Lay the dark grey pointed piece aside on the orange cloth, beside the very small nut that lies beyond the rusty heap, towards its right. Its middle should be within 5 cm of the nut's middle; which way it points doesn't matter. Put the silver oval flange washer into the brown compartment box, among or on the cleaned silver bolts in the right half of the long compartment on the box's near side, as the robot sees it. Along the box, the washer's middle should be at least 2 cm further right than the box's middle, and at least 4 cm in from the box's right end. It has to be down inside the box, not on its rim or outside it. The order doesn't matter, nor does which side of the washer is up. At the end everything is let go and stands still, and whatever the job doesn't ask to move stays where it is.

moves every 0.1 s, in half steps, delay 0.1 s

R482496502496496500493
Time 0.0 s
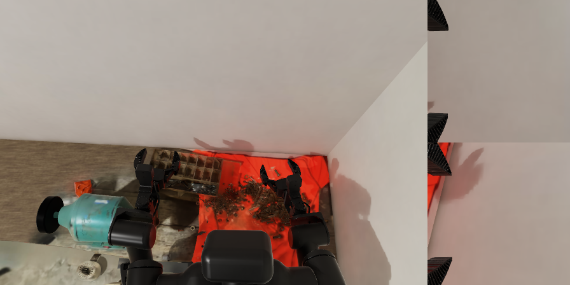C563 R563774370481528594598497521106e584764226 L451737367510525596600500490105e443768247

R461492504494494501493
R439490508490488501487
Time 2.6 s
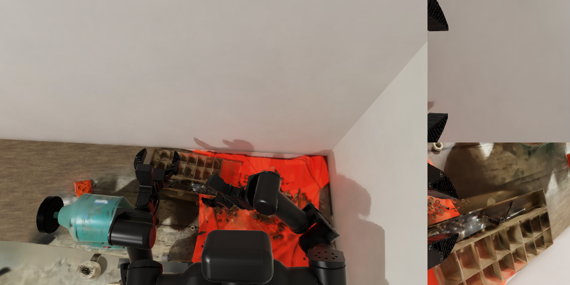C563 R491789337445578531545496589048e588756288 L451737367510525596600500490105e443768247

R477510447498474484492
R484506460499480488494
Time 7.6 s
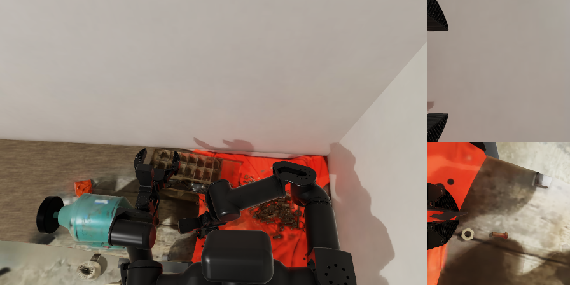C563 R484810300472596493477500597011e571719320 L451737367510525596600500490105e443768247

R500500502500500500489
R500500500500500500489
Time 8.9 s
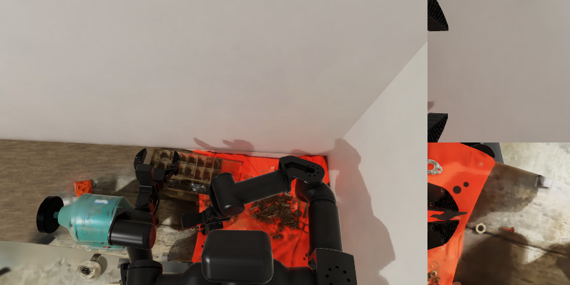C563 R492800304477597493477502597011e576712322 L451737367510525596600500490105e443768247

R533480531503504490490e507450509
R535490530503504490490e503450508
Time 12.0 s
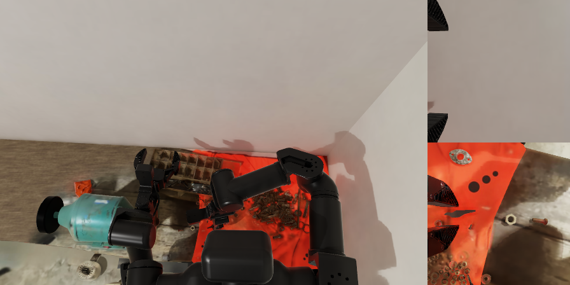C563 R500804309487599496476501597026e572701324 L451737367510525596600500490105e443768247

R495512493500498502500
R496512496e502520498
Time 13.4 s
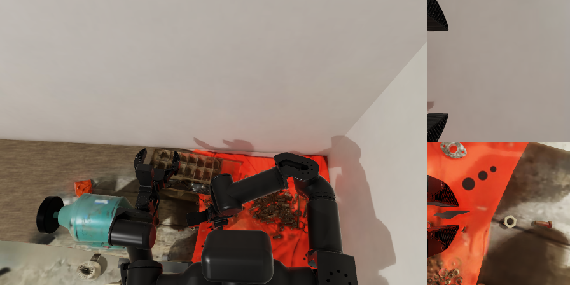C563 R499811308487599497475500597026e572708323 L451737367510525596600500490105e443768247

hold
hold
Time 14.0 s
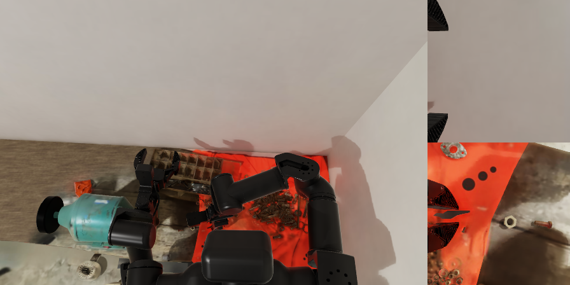C563 R499811308487599496476500597012e572708323 L451737367510525596600500490105e443768247

R500500500502500500489
R500500498500500500489
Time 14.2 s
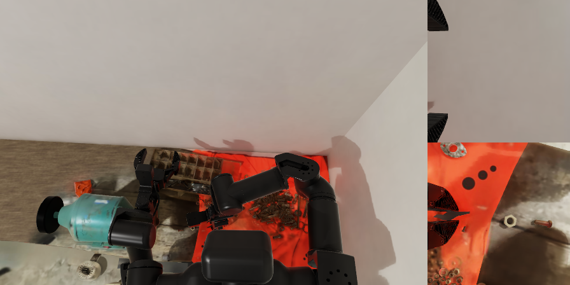C563 R499811309486599497476500597012e572708323 L451737367510525596600500490105e443768247

R500500498500500500489
hold
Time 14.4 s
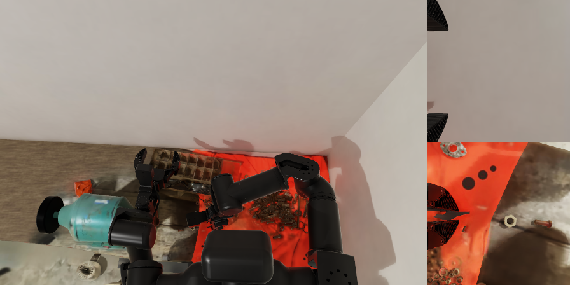C563 R499811309486599497476499597012e572708323 L451737367510525596600500490105e443768247

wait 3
R500492500
R500482500
R507458509500500498490
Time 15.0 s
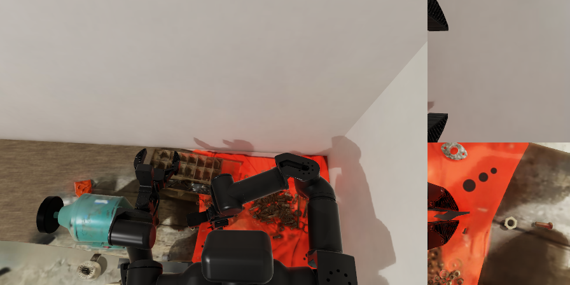C563 R500809308487599496476501597012e572707323 L451737367510525596600500490105e443768247

R515440516500500496490
R531446529503502490490
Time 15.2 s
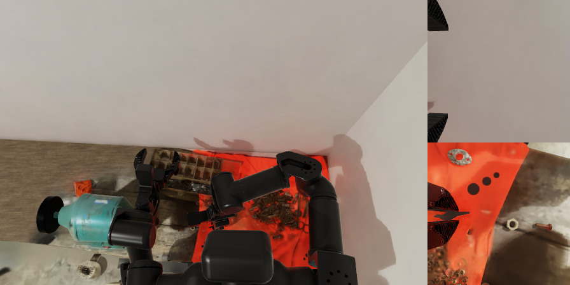C563 R501806308488599495476502597012e573705324 L451737367510525596600500490105e443768247

R549462535504502484490
R556470538502502482490
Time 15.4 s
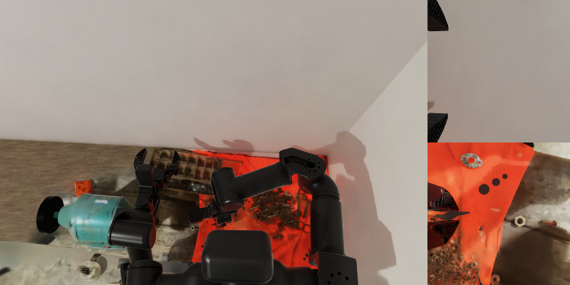C563 R507800311495600496476503597012e574700324 L451737367510525596600500490105e443768247

R533480527503502488490e496448502
R537492530503502490490e498452502
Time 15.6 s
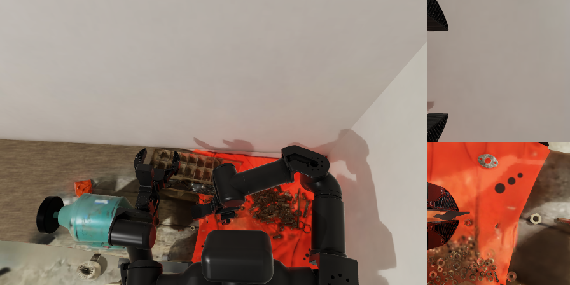C563 R511798313499600496477504597012e574696325 L451737367510525596600500490105e443768247

R555498538503500486490
R566498543504502484490
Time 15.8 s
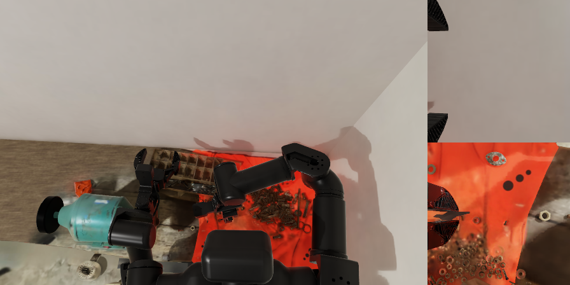C563 R516798316504600496478505597012e574692325 L451737367510525596600500490105e443768247

R544498526501502490490
R544498526501502490490
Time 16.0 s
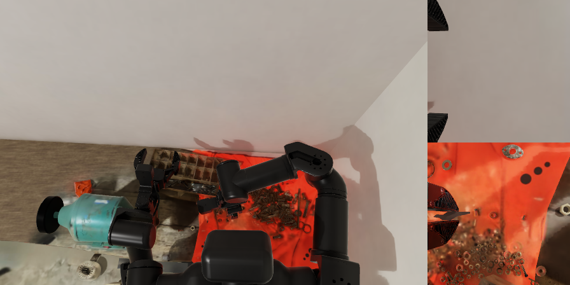C563 R522798319508600496479506598012e576691324 L451737367510525596600500490105e443768247

R555498532501500488490e506464497
R566498539503502486490e509460495
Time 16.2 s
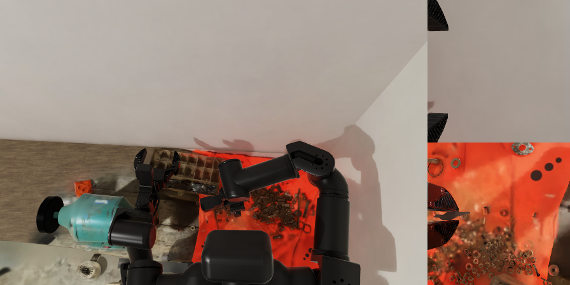C563 R525798320511599496479507597012e577689324 L451737367510525596600500490105e443768247

R545496531503502490490
R543498528501500492490
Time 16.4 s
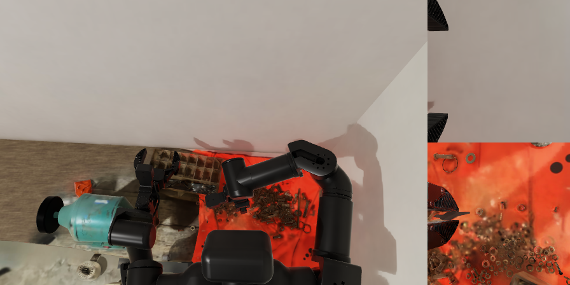C563 R533798324517599496480507598012e578685324 L451737367510525596600500490105e443768247

R555498534501500490490
R567498537503502488490
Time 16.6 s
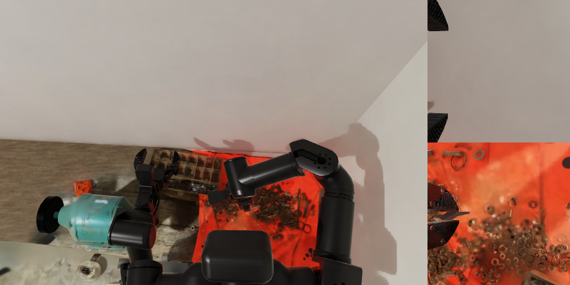C563 R538798327520598496480508598012e579683323 L451737367510525596600500490105e443768247

R540498524503502494490
R542498524501500494490
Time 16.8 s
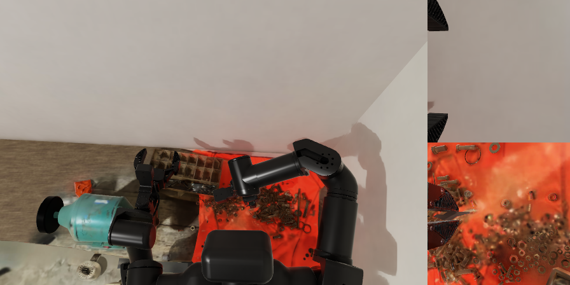C563 R543798329523597496481508598012e581682323 L451737367510525596600500490105e443768247

R553498531501500492490
R567498537501502490490
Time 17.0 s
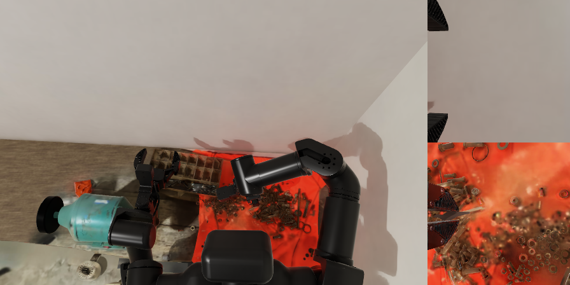C563 R548798332526597496481509598012e583681322 L451737367510525596600500490105e443768247

R544498526
R545496529500500496490
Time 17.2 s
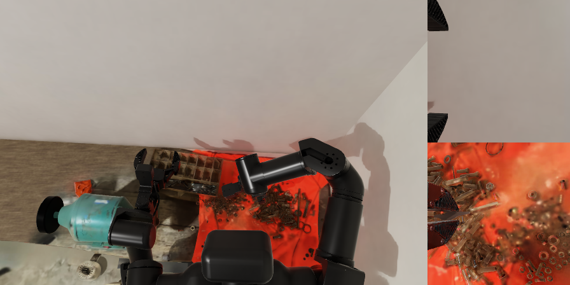C563 R553798334528596496482510598012e584679322 L451737367510525596600500490105e443768247

R555496534500500496490
R568496539503502492490
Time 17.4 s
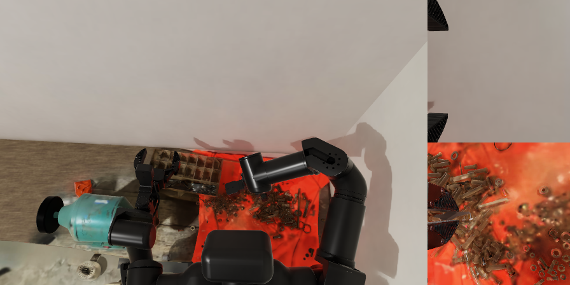C563 R559798337529596495481510598012e586677321 L451737367510525596600500490105e443768247

R544498526
R544498526e523496492
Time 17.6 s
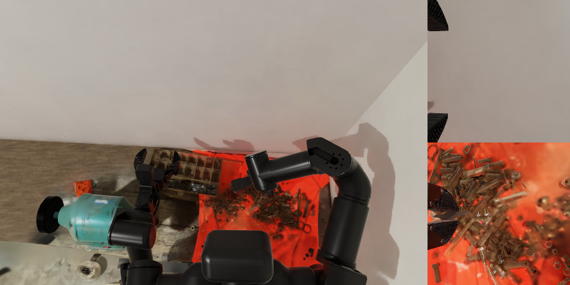C563 R564798340531595496482510598012e589676320 L451737367510525596600500490105e443768247

R555498534500500498490
R569496535498502496490
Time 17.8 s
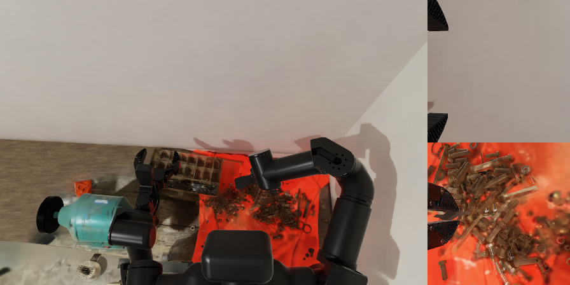C563 R567798342531595496482510598012e590676320 L451737367510525596600500490105e443768247

R544496526
R543502528
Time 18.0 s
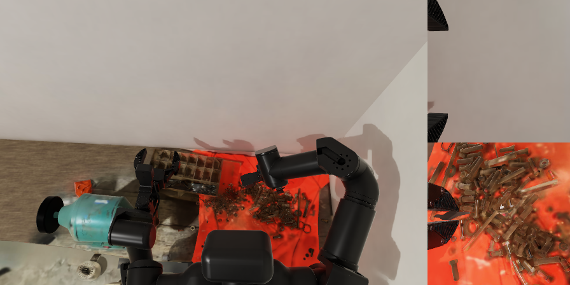C563 R574798345533594495483512598012e593675318 L451737367510525596600500490105e443768247

R549508531500500498490
R557508532
